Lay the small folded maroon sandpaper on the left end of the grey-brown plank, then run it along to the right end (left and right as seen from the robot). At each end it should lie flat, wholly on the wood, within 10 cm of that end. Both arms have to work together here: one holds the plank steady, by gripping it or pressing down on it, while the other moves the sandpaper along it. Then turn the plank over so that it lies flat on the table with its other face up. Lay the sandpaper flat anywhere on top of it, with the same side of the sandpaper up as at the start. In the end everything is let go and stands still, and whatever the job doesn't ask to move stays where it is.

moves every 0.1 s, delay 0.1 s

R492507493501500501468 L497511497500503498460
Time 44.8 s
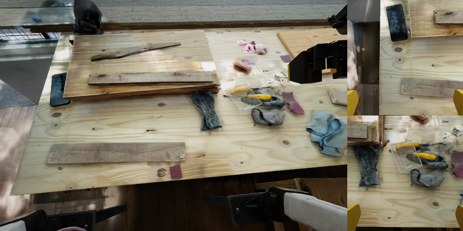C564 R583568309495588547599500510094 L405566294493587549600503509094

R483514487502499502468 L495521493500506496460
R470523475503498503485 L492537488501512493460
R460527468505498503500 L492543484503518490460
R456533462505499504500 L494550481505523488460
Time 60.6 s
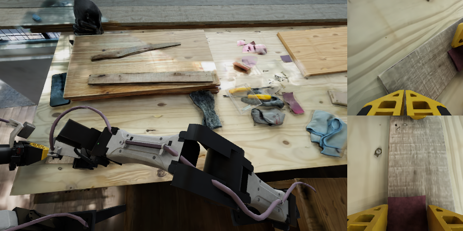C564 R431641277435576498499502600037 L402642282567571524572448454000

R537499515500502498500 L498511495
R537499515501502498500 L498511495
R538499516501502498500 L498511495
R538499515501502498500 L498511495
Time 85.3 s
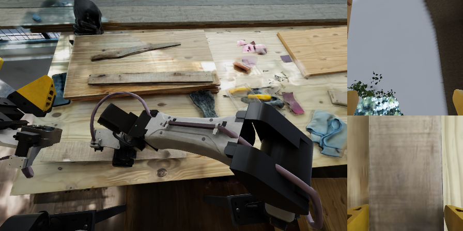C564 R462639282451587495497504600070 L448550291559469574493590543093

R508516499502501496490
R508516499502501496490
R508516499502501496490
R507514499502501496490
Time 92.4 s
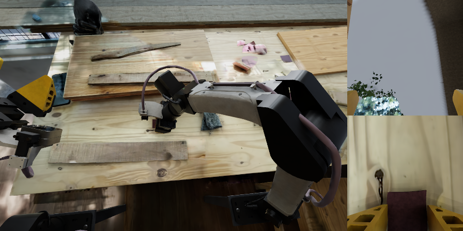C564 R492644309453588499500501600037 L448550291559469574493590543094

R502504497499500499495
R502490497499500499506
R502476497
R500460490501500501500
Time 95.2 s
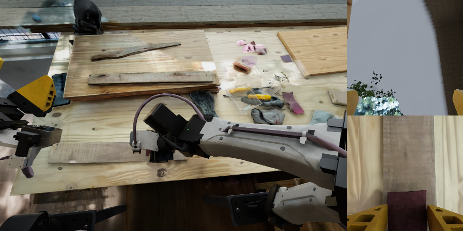C564 R489636282450586500498498600037 L448550291559469574493590543094

R500504501499500499500
R500508501498500497500
R500510501498500496500
R500513501497500495500
R501517500497500495500
R502519500496499495500
R502516499497499495500
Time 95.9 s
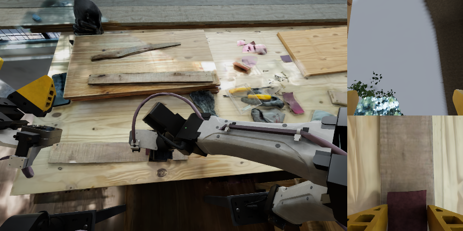C564 R489637282451587499498499600037 L448550291559469574493590543094

R501512499498499496500
R501509498498499497526
R501509498498499497526
R501509498498499497514
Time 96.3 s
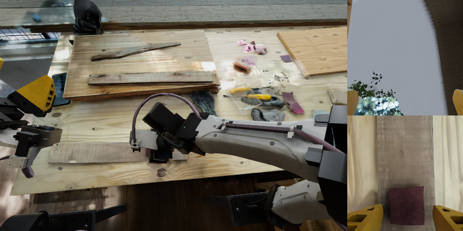C564 R489638283452588499498500600055 L448550291559469574493590543094

R501509498498499497500
R501508498498499498500
R500505498
R501496499500499501500
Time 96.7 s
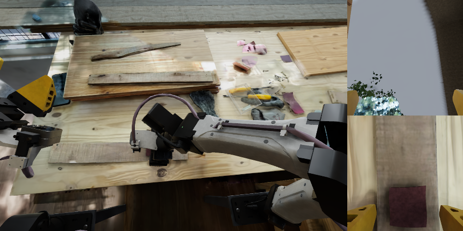C564 R489640282454589498498502600062 L448550291559469574493590543094

R502488499502500503500
R505473501504501506500
R509459503506502509500
R522448516506509508532
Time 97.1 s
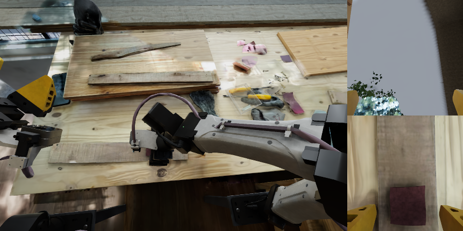C564 R489636283451587499498500600062 L448550291559469574493590543094

R533447526504515506532
R541451538502521503515
R541451545501524502500
R538450549502525502500
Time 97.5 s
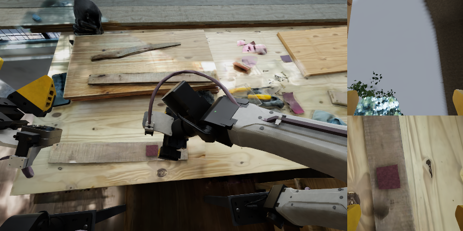C564 R502620293450586510517499598093 L448550291559469574493590543094

R536449550503524502500
R532455543503521502500
R527461537503519501500
R520470526503514501500
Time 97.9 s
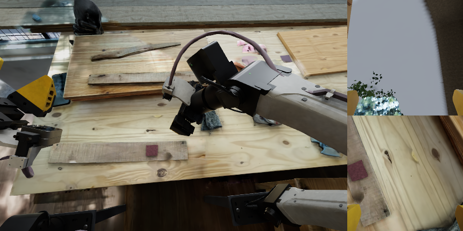C564 R512608306453586520538499593093 L448550291559469574493590543094

R515477519503511501500
R510487511502507500500
R506492506502505500500
R503494503502503500500
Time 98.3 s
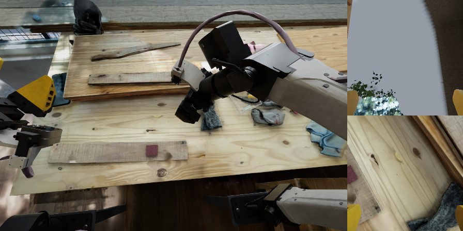C564 R516602311455586525546499589093 L448550291559469574493590543094

R503495503502503500500
R503495502502502500500
R503495502502502500500
R502495502
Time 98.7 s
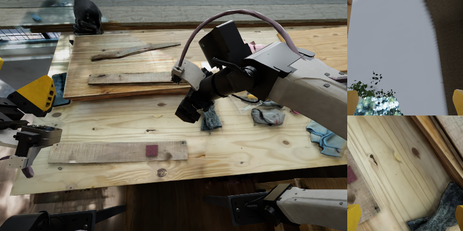C564 R516602312455586525547498588093 L448550291559469574493590543094

R502495502
R501495501
R501495501
R500496500
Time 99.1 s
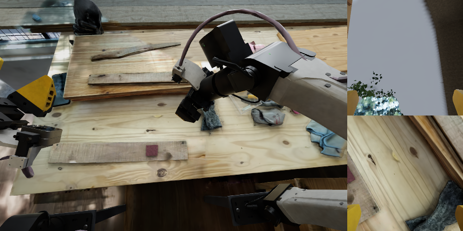C564 R517602312456586527548498588093 L448550291559469574493590543094

R500498500
hold
hold
hold
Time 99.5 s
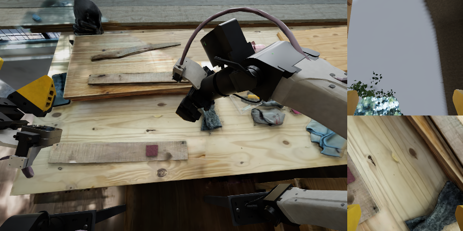C564 R517601312455585527548497588093 L448550291559469574493590543094

hold
hold
hold
hold
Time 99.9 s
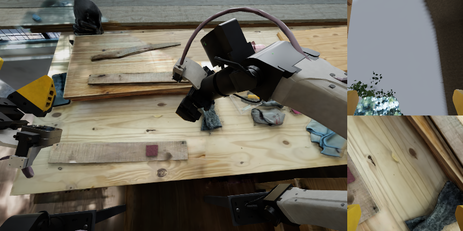C564 R517601312456585527548497588093 L448550291559469574493590543094

hold
hold
hold
hold
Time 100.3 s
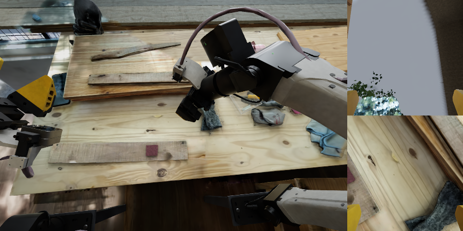C564 R517601312456585527548497588093 L448550291559469574493590543094

hold
hold
hold
hold
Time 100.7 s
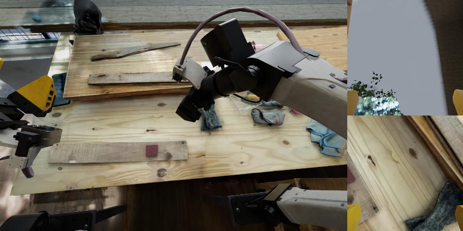C564 R517601312456585527548497588093 L448550291559469574493590543094

done
